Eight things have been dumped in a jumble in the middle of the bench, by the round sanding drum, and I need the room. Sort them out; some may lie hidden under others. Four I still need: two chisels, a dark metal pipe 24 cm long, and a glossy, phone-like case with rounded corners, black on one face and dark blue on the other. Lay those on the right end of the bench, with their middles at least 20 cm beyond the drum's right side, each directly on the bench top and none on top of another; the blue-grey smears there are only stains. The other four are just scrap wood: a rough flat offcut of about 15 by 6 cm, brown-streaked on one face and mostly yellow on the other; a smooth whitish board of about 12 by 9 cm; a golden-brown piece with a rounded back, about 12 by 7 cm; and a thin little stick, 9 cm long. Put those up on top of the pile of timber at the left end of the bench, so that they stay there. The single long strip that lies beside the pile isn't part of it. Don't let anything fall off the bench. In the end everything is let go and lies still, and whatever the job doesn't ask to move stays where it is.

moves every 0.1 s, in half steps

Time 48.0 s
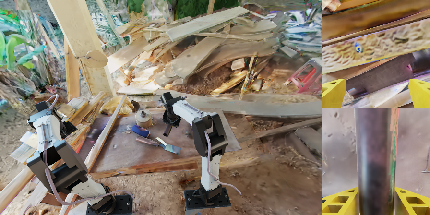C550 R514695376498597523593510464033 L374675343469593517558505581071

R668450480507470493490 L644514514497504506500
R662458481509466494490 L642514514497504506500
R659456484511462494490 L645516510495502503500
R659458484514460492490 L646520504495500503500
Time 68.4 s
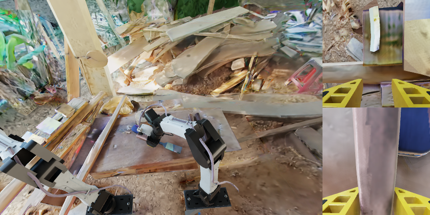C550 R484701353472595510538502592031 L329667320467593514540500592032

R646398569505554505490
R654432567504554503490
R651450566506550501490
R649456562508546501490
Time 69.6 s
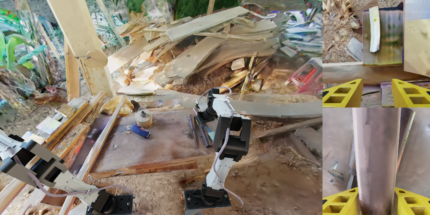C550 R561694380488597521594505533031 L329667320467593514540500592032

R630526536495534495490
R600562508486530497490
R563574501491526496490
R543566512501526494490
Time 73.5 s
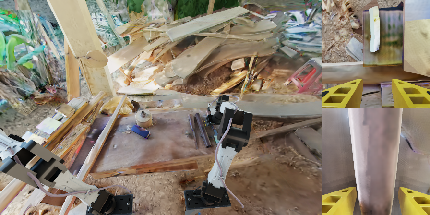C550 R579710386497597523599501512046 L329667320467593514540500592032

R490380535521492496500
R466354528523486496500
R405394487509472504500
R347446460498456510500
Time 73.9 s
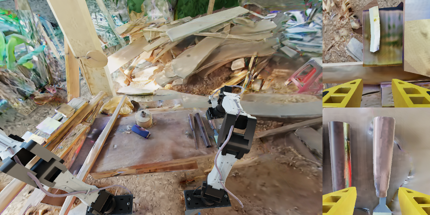C550 R576692386498596529599498515046 L329667320467593514540500592032

R316494452496450513500
R312524449495452515500
R322528461501454514500
R327522470507456516500
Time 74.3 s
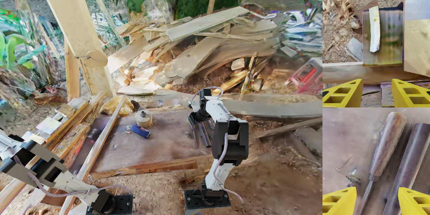C550 R544691378486595527590501543046 L329667320467593514540500592032

R326516472509458518519
R325516470509458518519
R325518468509456518509
R325518466507456518500
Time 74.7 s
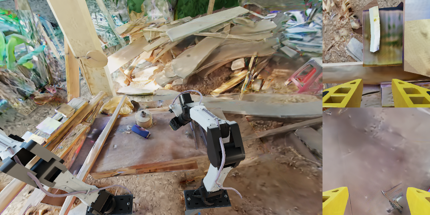C550 R520692376475592531579501561064 L329667320467593514540500592032

R326518464505458517500
R324520464505458515500
R322530461502462513500
R322540463498464510500
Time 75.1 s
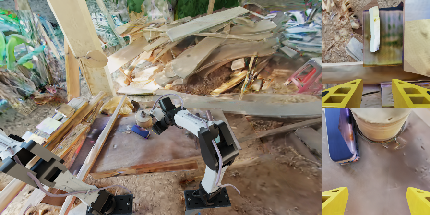C550 R489692370461587530561500580064 L329667320467593514540500592032

R347544482502472511500
R369540503510478514500
R422532506504488511500
R457528500497494504500
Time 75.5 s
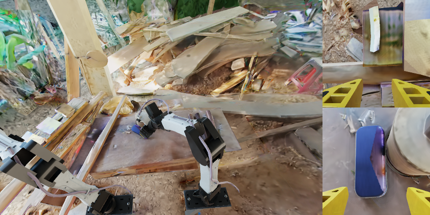C550 R472696369453583530552498585064 L329667320467593514540500592032

R473518501496496501500
R475516502498496502500
R475516502498494502500
R476518500496494501500
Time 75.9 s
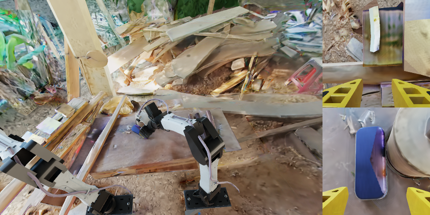C550 R471697370453583530552499585064 L329667320467593514540500592032

R480516498496496501500
R484508497
R490500498
R494496501
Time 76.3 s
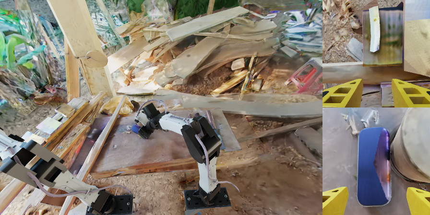C550 R469698369453583528551500586064 L329667320467593514540500592032

hold
hold
hold
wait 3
R499512494
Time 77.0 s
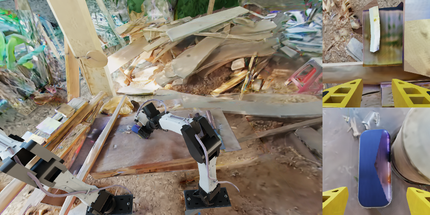C550 R469698370452583528551500586064 L329667320467593514540500592032

R496524489496498497500
R501546484495500495500
R507564483491500494500
R511564484493502495500
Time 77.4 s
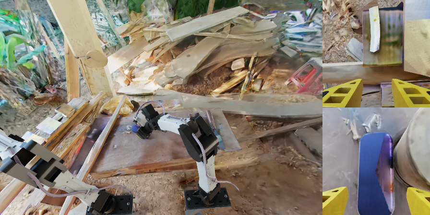C550 R467700370451582529550500586064 L329667320467593514540500592032

R515566482493502495500
R515562486495500495500
R512552488
R510538492498500498500
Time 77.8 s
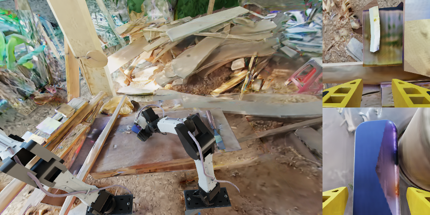C550 R467707370451583528551502586064 L329667320467593514540500592032

R507530495502500498500
R507524495
R507522493
R507520493
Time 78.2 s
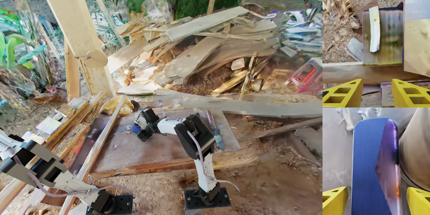C550 R467708370451582529552502585064 L329667320467593514540500592032

R507520493
R507520493
R507518493
R507520493
R507520493
R502510498502498498460
R498502502504498501460
R496478491504498501460
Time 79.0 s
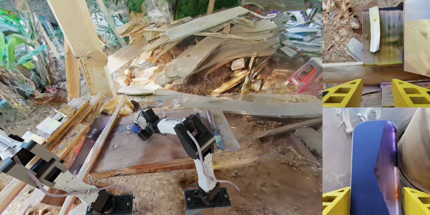C550 R466708370450582529552501585053 L329667320467593514540500592032

R493454484505498505460
R487398469510498510460
R486342455516498513490
R532318457516512513490
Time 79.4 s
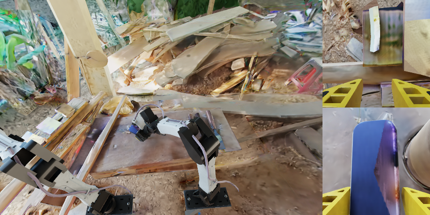C550 R464697364448580528550502587053 L329667320467593514540500592032

R583330466513526508490
R651398487502544498490
R701466502494556491490
R718508520490558488490
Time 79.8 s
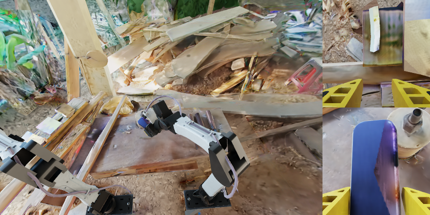C550 R485679361453580538566503575053 L329667320467593514540500592032

R711514522494550489490
R697502522499542494490
R688496516503534494490
R681496511503530496490
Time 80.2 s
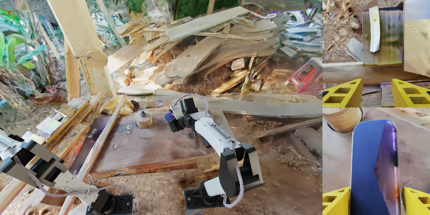C550 R515680367467582546583503555053 L329667320467593514540500592032

R674500503501526496490
R671504501501522496490
R667502500501520496490
R662500503500516498490
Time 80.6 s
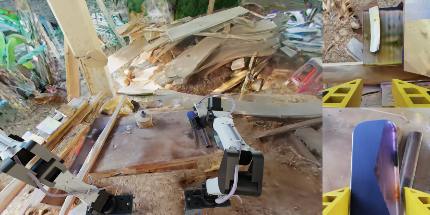C550 R550680370479583551594502535053 L329667320467593514540500592032

R659496511502516498490
R661490521505514497490
R661488521507512497490
R652508514502510498490
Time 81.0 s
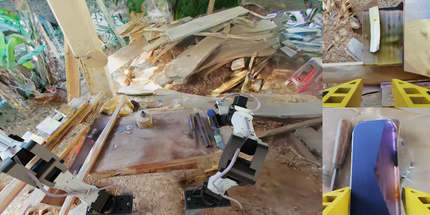C550 R578681373486584553598503521053 L329667320467593514540500592032

R642532504498510502490
R587588481488506508490
R539634464483504513490
R513632476490502508490
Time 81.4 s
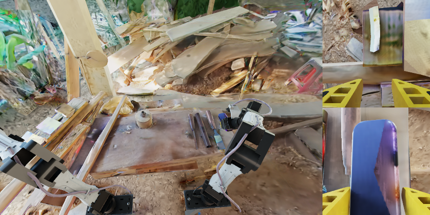C550 R594695373488586550599506514053 L329667320467593514540500592032

R507624483497506504490
R518578501507504495490
R521544506512504492490
R515524497507504495490
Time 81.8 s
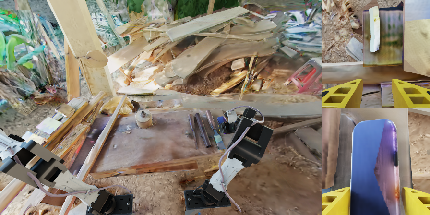C550 R598706378492582556599500514053 L329667320467593514540500592032

R505520483
R498522475493504505490
R498520475495504505490
R500518476495504503490
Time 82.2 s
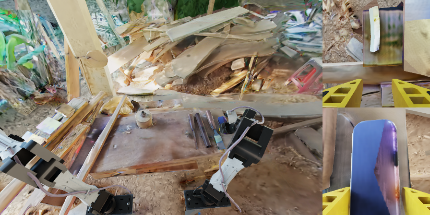C550 R598707377493582556599500513053 L329667320467593514540500592032

R499514482495502503490
R499506492
R499500496
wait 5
R497508495
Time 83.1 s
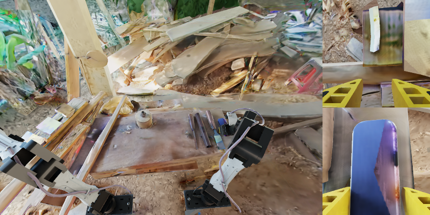C550 R598708375492583556599501512053 L329667320467593514540500592032

R495514495498500502490
R496512497
R500510500498500500490
R500508500500500498516
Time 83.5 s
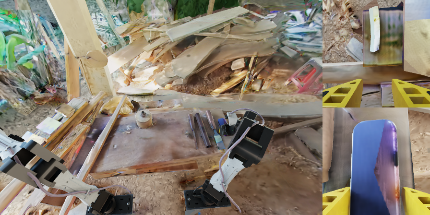C550 R598708375492582556599501512053 L329667320467593514540500592032

R500504502500500498516
R508468510505500495514
R516430521512500490500
R508388499515502486500
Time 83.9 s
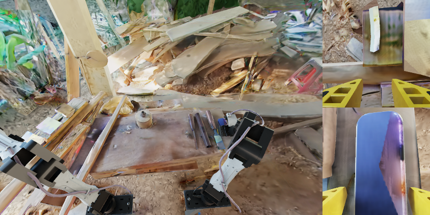C550 R596708373491584554599503512068 L329667320467593514540500592032

R502344480519504483500
R476368441512502490500
R452426406498500500500
R459482425493498503500
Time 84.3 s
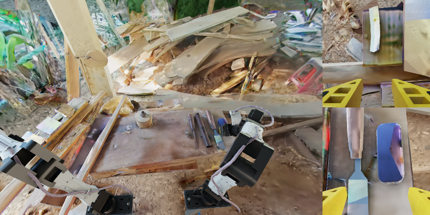C550 R591691362493583556599502510068 L329667320467593514540500592032

R479500468
R498492500503496496500
R502490502505496495500
R501488504505496495500
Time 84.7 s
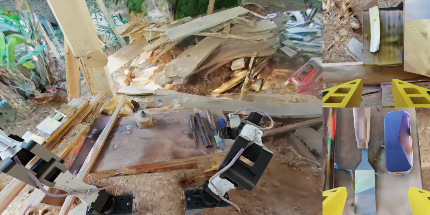C550 R590692359492584554599503511068 L329667320467593514540500592032

R501488504505496497500
R501488504505498497500
R502490502
R502492502
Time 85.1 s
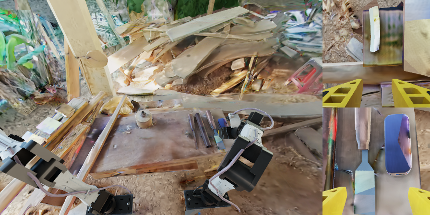C550 R590690359492583555599501512068 L329667320467593514540500592032

R502496502
hold
hold
hold
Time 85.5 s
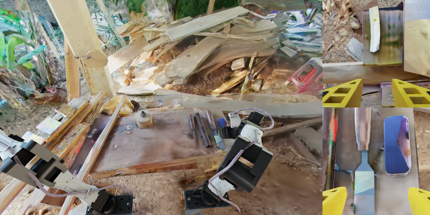C550 R590690360492583556599501512068 L329667320467593514540500592032

hold
hold
hold
hold
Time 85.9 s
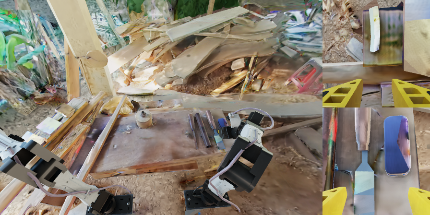C550 R590690360492583556599501512068 L329667320467593514540500592032

hold
hold
hold
hold
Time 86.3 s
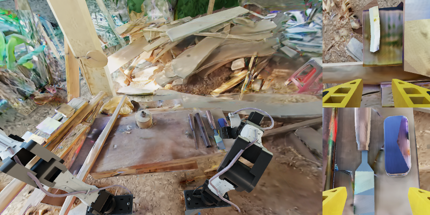C550 R590690360492583556599501512068 L329667320467593514540500592032

done
